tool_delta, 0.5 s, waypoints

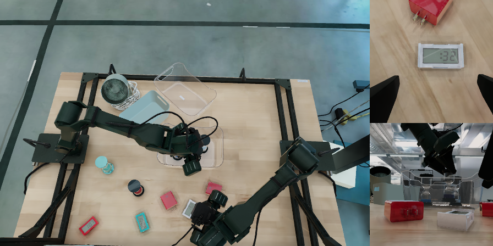R 64 953 78, -45 86 24, 46 0 89, 78. L 54 896 302, 59 79 18, -29 0 96, 46. Camera 1014, 1 91 42, 100 -1 0

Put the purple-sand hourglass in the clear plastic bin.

R500500500500500500501 L508500511500500500512
